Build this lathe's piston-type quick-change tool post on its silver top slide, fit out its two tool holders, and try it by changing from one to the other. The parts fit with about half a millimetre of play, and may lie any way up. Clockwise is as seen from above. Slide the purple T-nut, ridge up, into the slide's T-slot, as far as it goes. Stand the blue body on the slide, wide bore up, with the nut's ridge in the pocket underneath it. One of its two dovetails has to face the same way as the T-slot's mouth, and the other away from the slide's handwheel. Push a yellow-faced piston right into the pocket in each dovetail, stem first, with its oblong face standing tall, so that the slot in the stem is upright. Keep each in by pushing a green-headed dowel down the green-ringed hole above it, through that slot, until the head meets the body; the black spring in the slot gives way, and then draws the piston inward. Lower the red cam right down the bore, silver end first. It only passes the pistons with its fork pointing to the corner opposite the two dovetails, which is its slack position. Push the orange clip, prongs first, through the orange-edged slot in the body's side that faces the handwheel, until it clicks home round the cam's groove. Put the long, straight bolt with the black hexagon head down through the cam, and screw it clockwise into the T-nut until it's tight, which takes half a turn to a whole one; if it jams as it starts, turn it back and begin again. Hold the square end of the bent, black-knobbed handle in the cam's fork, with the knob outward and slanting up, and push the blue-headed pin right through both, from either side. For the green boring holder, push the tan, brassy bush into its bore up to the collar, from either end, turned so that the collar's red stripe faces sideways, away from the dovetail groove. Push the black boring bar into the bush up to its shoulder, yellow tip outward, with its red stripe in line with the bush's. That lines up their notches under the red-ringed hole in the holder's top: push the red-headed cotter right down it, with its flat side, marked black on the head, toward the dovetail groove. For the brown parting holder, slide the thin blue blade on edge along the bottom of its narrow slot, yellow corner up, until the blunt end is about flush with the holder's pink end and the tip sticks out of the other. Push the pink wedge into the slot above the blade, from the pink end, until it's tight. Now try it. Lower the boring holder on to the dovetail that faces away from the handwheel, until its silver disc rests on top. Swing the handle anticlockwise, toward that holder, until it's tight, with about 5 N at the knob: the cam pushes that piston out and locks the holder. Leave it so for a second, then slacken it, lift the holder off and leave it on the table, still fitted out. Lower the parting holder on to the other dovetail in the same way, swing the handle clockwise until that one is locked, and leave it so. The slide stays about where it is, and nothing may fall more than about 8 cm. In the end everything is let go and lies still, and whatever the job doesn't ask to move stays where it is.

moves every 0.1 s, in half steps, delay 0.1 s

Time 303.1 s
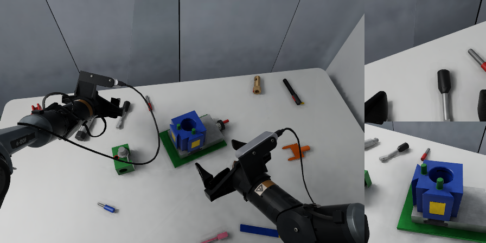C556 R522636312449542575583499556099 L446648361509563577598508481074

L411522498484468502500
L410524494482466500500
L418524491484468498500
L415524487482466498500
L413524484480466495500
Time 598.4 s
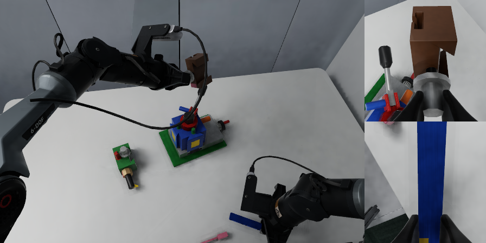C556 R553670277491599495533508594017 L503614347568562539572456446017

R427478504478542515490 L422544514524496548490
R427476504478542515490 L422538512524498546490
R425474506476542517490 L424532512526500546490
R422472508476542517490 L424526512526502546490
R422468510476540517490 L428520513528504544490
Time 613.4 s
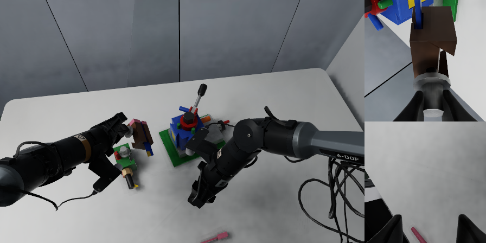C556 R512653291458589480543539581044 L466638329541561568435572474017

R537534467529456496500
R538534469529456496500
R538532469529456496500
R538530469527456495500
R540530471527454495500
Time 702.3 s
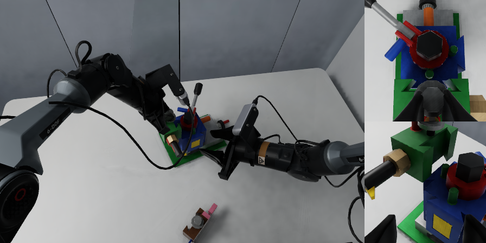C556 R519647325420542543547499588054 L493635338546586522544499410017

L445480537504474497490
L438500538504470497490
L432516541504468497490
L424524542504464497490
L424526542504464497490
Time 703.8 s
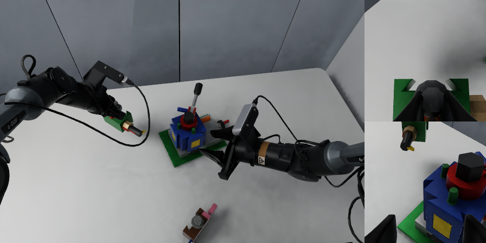C556 R519647325420542543547499588054 L454646352528585544584500446017

L452534514502478498490
L464538511502482498490
L470540510502484498490
L473538508502486500490
L475530509504490503490
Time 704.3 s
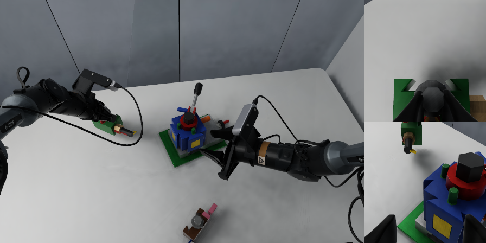C556 R519647325420542543547499588054 L446654353523585547591499458017

L479522509504492503490
L483516508504494503490
L489516507504496501490
L491516507
L493518505
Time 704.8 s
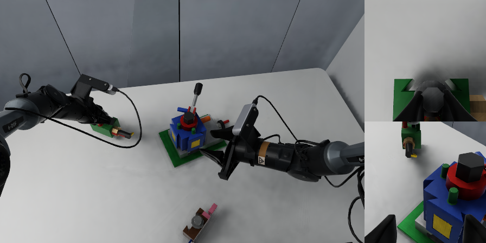C556 R519647325420542543547499588054 L443659353521585548592499461017

L495518505
L496516503
L496510503
L496504503
L495502505
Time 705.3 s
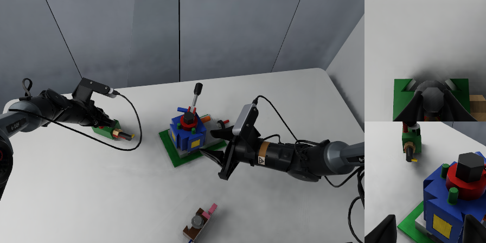C556 R519647325420542543547499588054 L443661353521585548592499461017

L495500505
L495500505
L496500503
hold
hold
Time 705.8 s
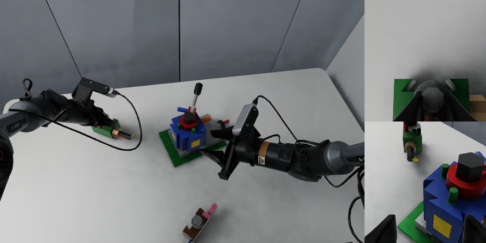C556 R519647325420542543547499588054 L442661354520585549593500462017

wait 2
L500504500
L500506500
L500508500
L500508500
L500508500
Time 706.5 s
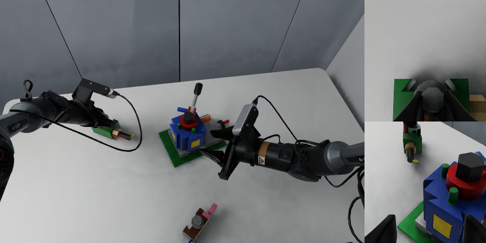C556 R519647325420542543547499588054 L442663354520585549593500462017

L502508500
L502506500
L502506500
L502504500
L502504500
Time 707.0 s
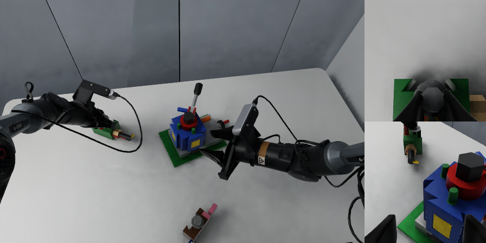C556 R519647325420542543547499588054 L442664354520585550593500462017

L502504500
L502504498
L502504498
L502504498
L500504498
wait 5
L500504498500500500514
L500504498500500500512
L499496494498500500510
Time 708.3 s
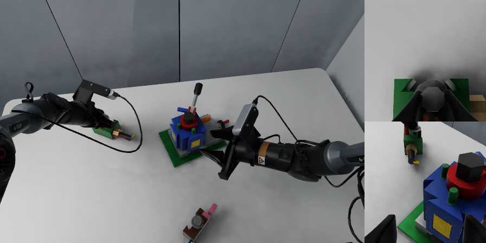C556 R519647325420542543547499588054 L442664355520584550593501462023

L500488486
L495470475
L493452465
L494460473
L496478481
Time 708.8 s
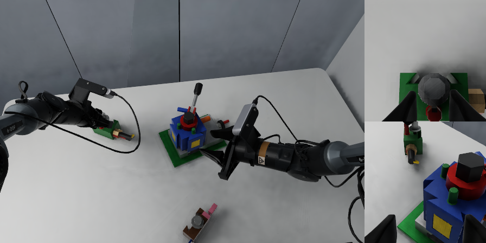C556 R519647325420542543547499588054 L441659352519584551593501463028

L500492488
L502496488
L501496490
L501496490
L501496494
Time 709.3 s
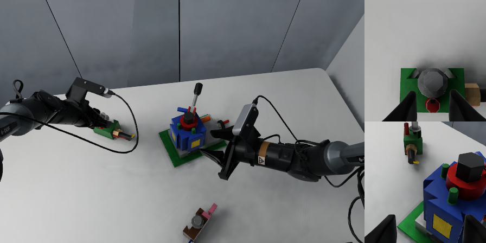C556 R519647325420542543547499588054 L440658351519584550593501463028

L501498496
hold
hold
hold
hold
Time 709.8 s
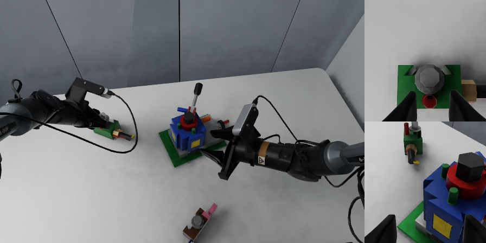C556 R519647325420542543547499588054 L441658350520585549593500462028

hold
L529496494502502500517
L558492488504504499517
L581488484506506497509
L564490492506506497500
L562486486506502497500
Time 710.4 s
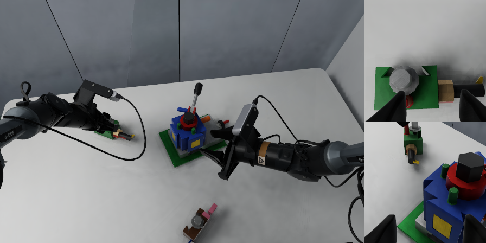C556 R519647325420542543547499588054 L448657347522584549591500459045

L565482478509502495500
L574478472509502495500
L578476462509504495500
L575474455509504495500
L571474453507504493500
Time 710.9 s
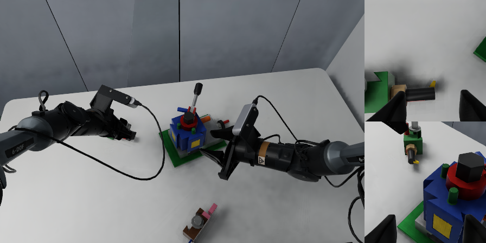C556 R519647325420542543547499588054 L462653341526582551590499456045

L565476448507502493500
L562478444507502493500
L558478441507502493500
L555482439507502493500
L553484434507504493500
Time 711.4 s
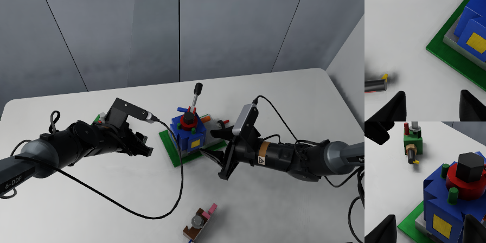C556 R519647325420542543547499588054 L474649328532579553588496453045

L549486432507504495500
L546488429505504495500
L544492429505504495500
L542494427505502493500
L542498427505502493500
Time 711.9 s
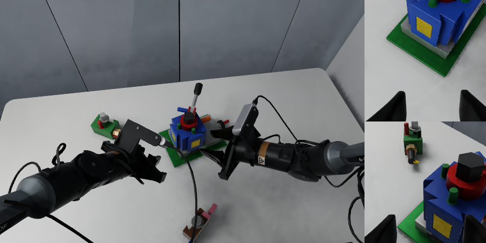C556 R519647325420542543547499588054 L484646313537576553586494449045

L540502427505502495500
L540506429505504495500
L543512431504504497500
L547518436
L551520438504504499500
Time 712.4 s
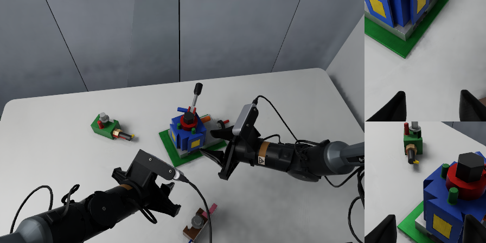C556 R519647325420542543547499588054 L493647297541574553584491446045

L552522440506504501500
L552526442506502503500
L549528448505500505500
L533522464503498504500
L518516468505500505500
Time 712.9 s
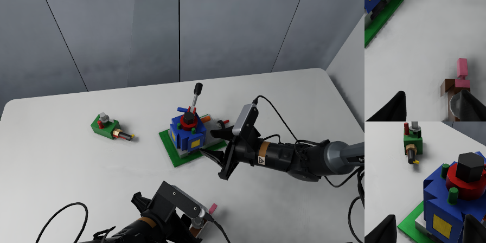C556 R519647325420542543547499588054 L504652284544573553581494442045

L512510469506500503500
L508508469508500503500
L504512472506500503500
L501512478505498505500
L498510482506498503500
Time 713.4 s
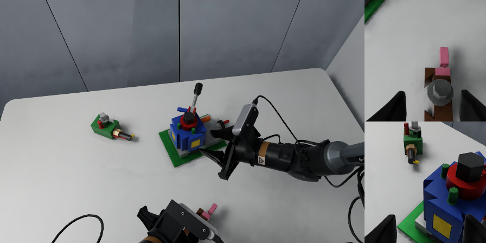C556 R519647325420542543547499588054 L507653277544572554580496440045

L498508484505498505500
L498508486
L500508486503500504500
L498508488505500505500
L497508492505500505500
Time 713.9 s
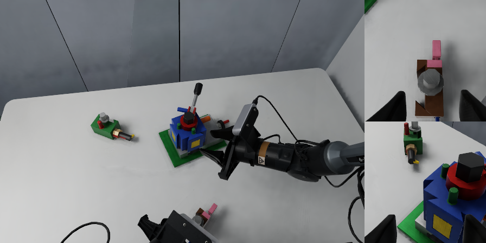C556 R519647325420542543547499588054 L508653273544571555580497440045

L496506497
L496506501
L496506501
L496506501
L496506501
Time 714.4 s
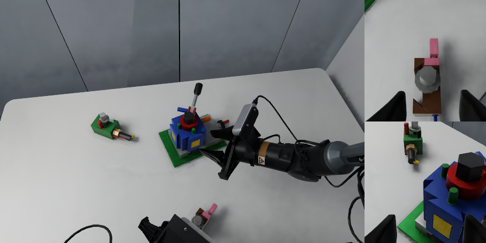C556 R519647325420542543547499588054 L508654272544571555579498439045

L496504501
hold
hold
hold
hold
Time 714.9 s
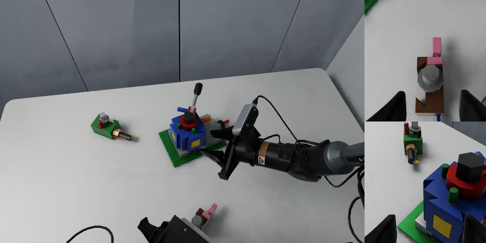C556 R519647325420542543547499588054 L507654273543571557580500440045

hold
L510514513500502500493
L519524523500502498493
L525528527
L529520526
L527514524501500496493
L523510521501500496493
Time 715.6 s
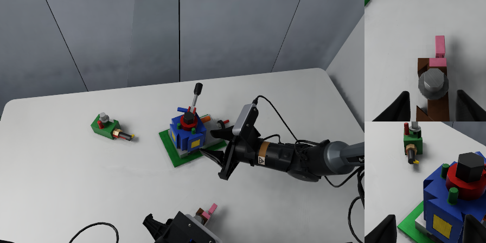C556 R519647325420542543547499588054 L509660276542571556580501440037

L520508519
L518504517
L518502517
L516502516
L514500514
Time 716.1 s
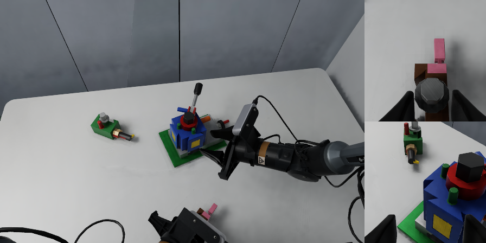C556 R519647325420542543547499588054 L511663278542572556580500440032

L512498514
L513498512
L511496511
L511494510
L509492509503500496469
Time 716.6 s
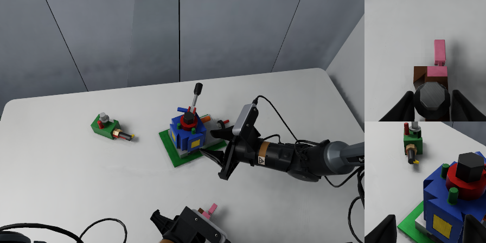C556 R519647325420542543547499588054 L512664279542572556580500440032

L509492509503500496469
L509492509503500496483
L507492509503500496485
L507492507503500496485
L505494505502500498485
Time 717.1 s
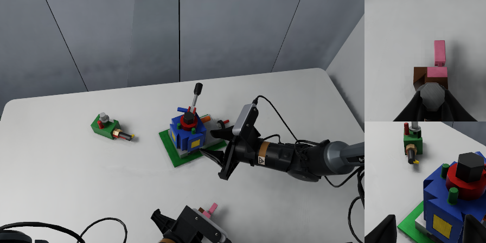C556 R519647325420542543547499588054 L512664279542571556580500440017

L505494505
L504494503
L502496502
hold
hold
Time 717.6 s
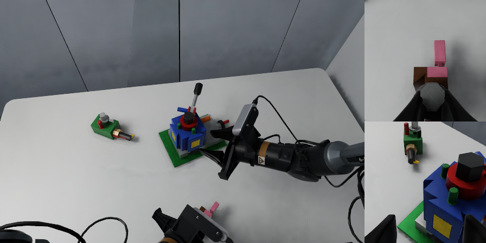C556 R519647325420542543547499588054 L513664280543571556580500440017

hold
hold
L500490500
L500482500
L500462498
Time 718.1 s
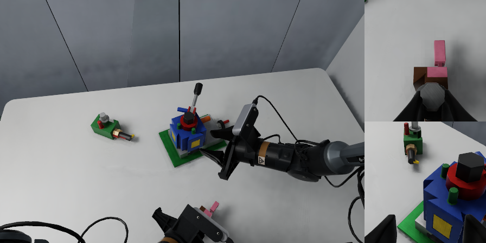C556 R519647325420542543547499588054 L513663280543570557580501439017

L501448494
L499462492
L501484490
L502498488494504499490
L506502489494504499490
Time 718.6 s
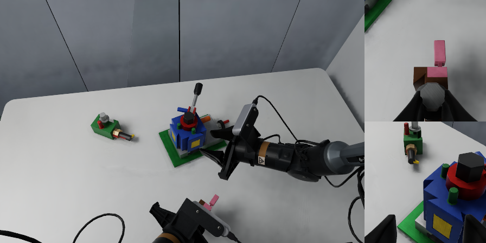C556 R519647325420542543547499588054 L512656281542570559581501441017

L506502489494504499490
L503502490
L503500492
L503500496
hold
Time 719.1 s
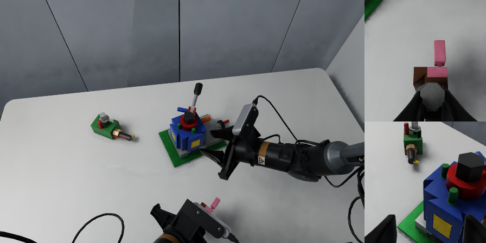C556 R519647325420542543547499588054 L513656280543571556580499440017

hold
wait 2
R515500526505508491500
R531502555511518481500
R531500555513518481500
R540492564513520478500
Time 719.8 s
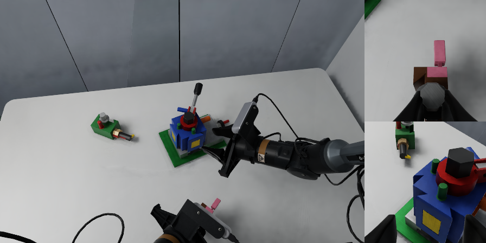C556 R521648328424545547550495587054 L513656280543571556580499440017

R545488569515522476500
R539486560513520480500
R543486554509520479500 L518484518498506498490
R546482552507520477500 L536466535495512495490
R549480553507518477500 L545458544495516495490
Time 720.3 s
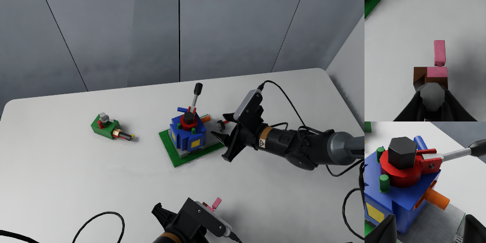C556 R528647340438552559558480579054 L514655281544571555579498439017

R554476550503520474500 L546458552497520496490
R558474546501520474500 L543466558496522497490
R557474540499518476500 L539472560496522497490
R559474530493516475500 L530476564498524500490
R558472522489514474500 L519478569498524502490
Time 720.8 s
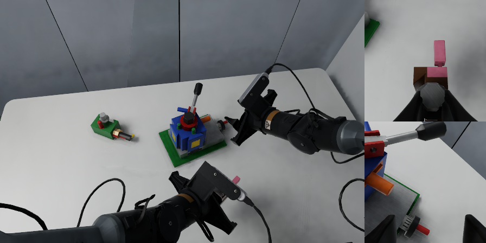C556 R539644349456561566562468572054 L524646294554570547571492430017

R556472516487514476500 L513480568497524504490
R548476504487510480500 L503480571499524504490
R531480496485502488500 L498490544499518504490
R524480487481496489500 L492490545501516504490
R518478482477494491500 L489488549500516502490
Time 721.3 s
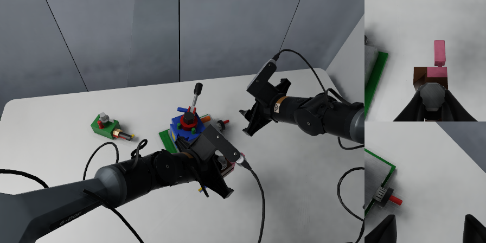C556 R549641351470572562561465571054 L525641308559570539561493421017

R510478473475490493500 L480484560501518504490
R502480466474486497500 L467482568503520504490
R497482463474482499500 L463484566503520506490
R487482460475478503500 L458492561503522506490
R479480459477476507500 L452500558505522507490
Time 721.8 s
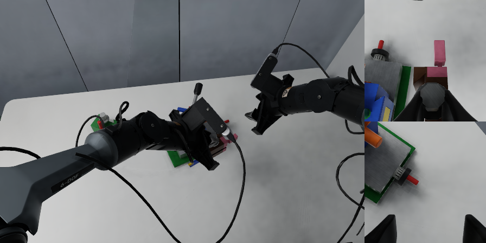C556 R550638346469583546553475581054 L520636322562570534551497414017

R475480460481476508500 L451504552503520506490
R467472457482472514500 L468508532501514504490
R462464455482466518500 L486510512498508502490
R456456454483462520500 L500510498
R457454456487464520500 L505508493
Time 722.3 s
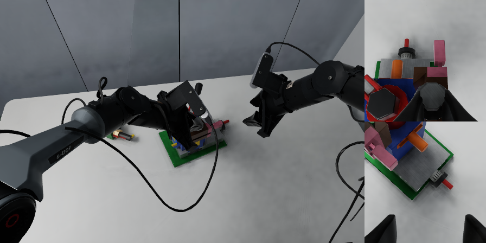C556 R545634338456585528538490592054 L512636331562571532544501410017

R465460463489470519500 L505506495
R472466470492476515500 L505504495
R477470475494482513500 L505504495
R481474479496486512500 L503504496
R484476482497488510500 L503502496
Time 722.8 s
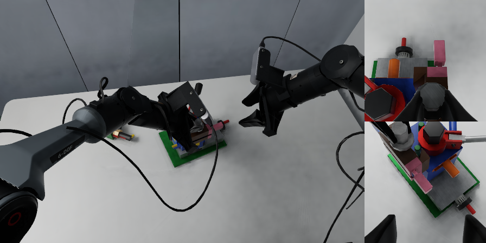C556 R539627333444581516522496597054 L512637331563572531543501410017

R486476484497488510500
R488476484497490510500
R488478484499490510500
R488478484499490508500
R490480487499492506500
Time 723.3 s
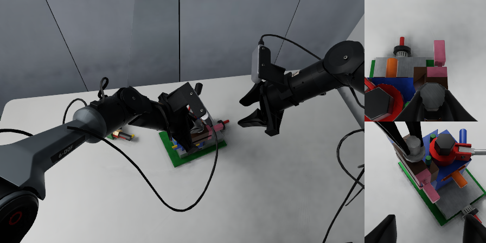C556 R538624331440579512517498599054 L512637331563572530543500410017

R491484491499494506500
R493486493499496504500
R495488493
R495488493
R495490493
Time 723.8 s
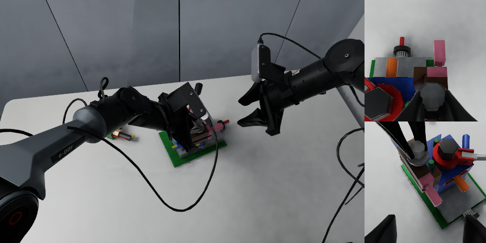C556 R537623331439578511515498599054 L512637331563572530543500410017

R495490493
R497492496
R498494498
hold
hold
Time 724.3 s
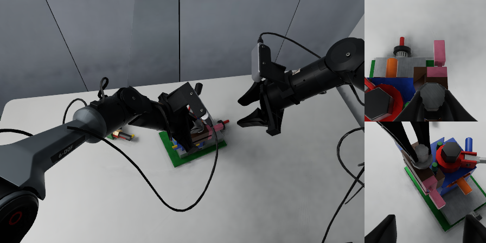C556 R536622330438578509514499599054 L512637331563572530543500410017

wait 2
L502502500
L502504498
L504506499
L504508497
L503508496
L500508498
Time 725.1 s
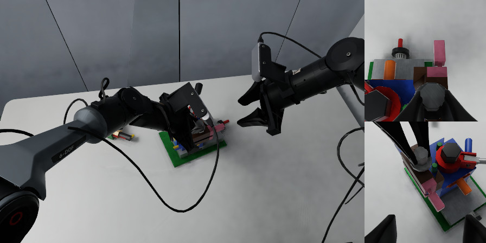C556 R536622330438578510514499599054 L513637330564571530543500409017

L498508498
L498508500
L498510500
L498508500
L498506500
hold
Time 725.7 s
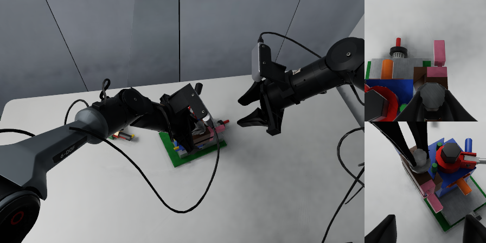C556 R536622330438578510514499599054 L513638330563572529542499409017

hold
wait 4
L498500502
L496500501
L496500501
L496500501
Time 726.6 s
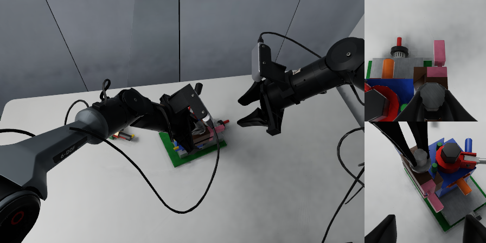C556 R536622330438578510514499599054 L513638330563572529542500409017

L496500501
L496500501
hold
L498500502
L496500501
L496498501
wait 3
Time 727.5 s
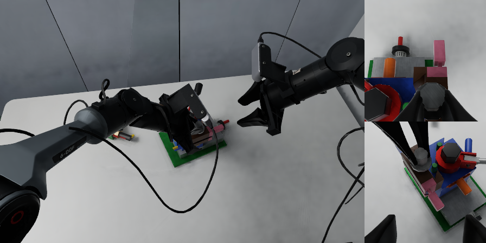C556 R536622330438578510514499599054 L512638330563572530543500409017

hold
L500502500
L500504500
L500506500
L500508500
L500510500
L500510500
L500512500
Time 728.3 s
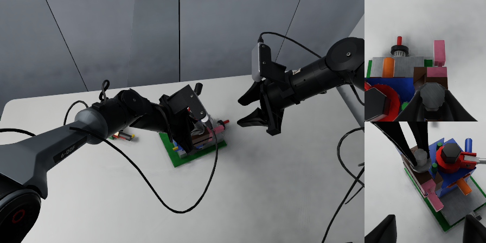C556 R536622330438578510514499599054 L513639330563572529542500409017

L500512500
L500510500
L500508500
L500506500
L500506500
